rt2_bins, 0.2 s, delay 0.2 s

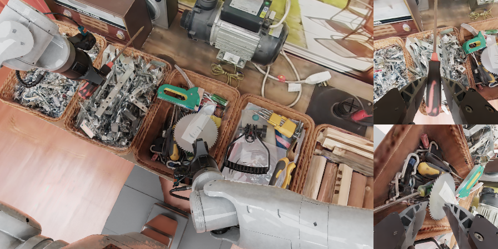R 320 -22 81, 51 34 -79, 66 43 62, 37. L 371 312 187, 25 -5 -97, -20 -98 0, 29. Camera 185 -38 779, 26 12 -96, 41 -91 0

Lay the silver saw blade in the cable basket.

0 131 131 123 128 128 128 148 128 128 128 128 128 128 255
